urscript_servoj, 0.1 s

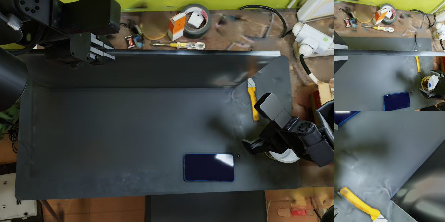R joints -39 -47 69 -127 -92 56 -51, 286 -56 81, 31 30 -90, 73 -69 2, 102. L joints 94 90 105 -123 29 28 -74, 384 311 347, 12 -44 -89, -99 0 -14, 10. Camera 145 202 867, 23 -2 -97, 0 -100 2
servoj([-0.6849, -0.8227, 1.2100, -2.2238, -1.6034, 0.9821, -0.8964]) # right
rq_move(12) # right
servoj([1.6361, 1.5700, 1.8299, -2.1404, 0.5113, 0.4935, -1.2877]) # left
rq_move(232) # left

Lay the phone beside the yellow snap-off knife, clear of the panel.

servoj([-0.7491, -0.6741, 1.2707, -2.1995, -1.6182, 1.1695, -0.8807]) # right
rq_move(6) # right
rq_move(255) # left
